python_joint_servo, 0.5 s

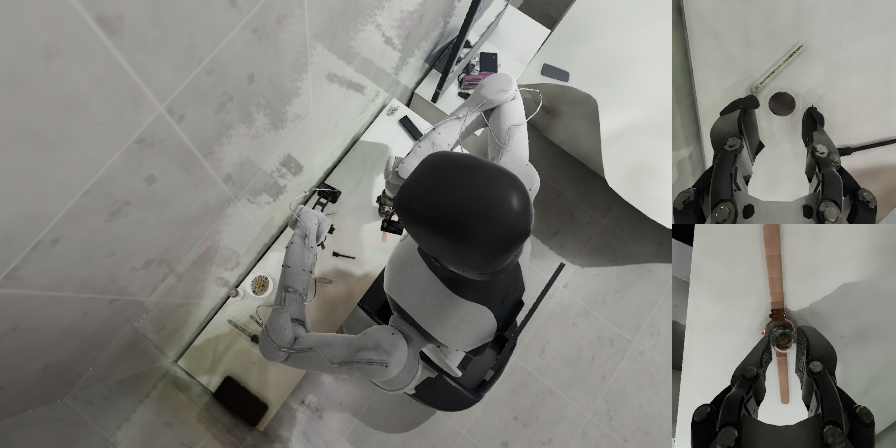R joints -10 -32 -16 -128 -41 -36 56, 220 -133 28, -10 24 -97, 91 43 1, 23. L joints 31 -62 -17 -98 34 -16 -75, 364 33 32, 5 -26 -97, -98 -18 0, 38. Camera 144 247 1383, 13 -17 -98, -78 -62 0
right.servo_j([-0.167, -0.555, -0.276, -2.239, -0.720, -0.631, 0.979])
right.gripper.move(0.023)
left.servo_j([0.534, -1.083, -0.299, -1.710, 0.596, -0.288, -1.300])
left.gripper.move(0.038)

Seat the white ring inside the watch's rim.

right.servo_j([-0.185, -0.563, -0.284, -2.230, -0.733, -0.625, 0.973])
right.gripper.move(0.020)
left.gripper.move(0.039)
